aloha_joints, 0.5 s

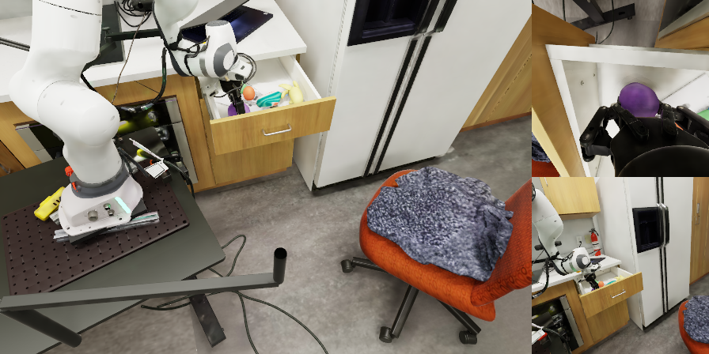R joints 28 31 -6 -130 -19 163 51, 491 201 16, 10 -9 -99, 15 99 -7, 68. Camera 84 -683 829, 32 54 -78, 86 -51 0
[0.493, 0.533, -0.097, -2.271, -0.327, 2.845, 0.886, 0.78]

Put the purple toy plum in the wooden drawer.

[0.536, 0.569, -0.144, -2.269, -0.356, 2.908, 0.937, 0.31]
